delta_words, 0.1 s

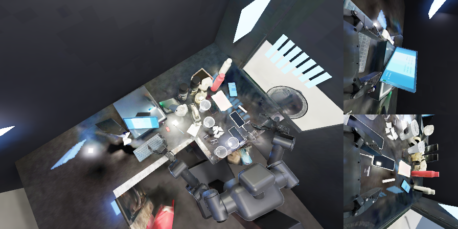R 722 1215 319, -56 58 60, 73 -1 69, 108. L -170 1191 135, -71 25 66, 68 1 73, 108. Camera 1325, 0 96 28, 100 0 0

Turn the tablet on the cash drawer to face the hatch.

L left 5 down 1 away 8 ccw 1
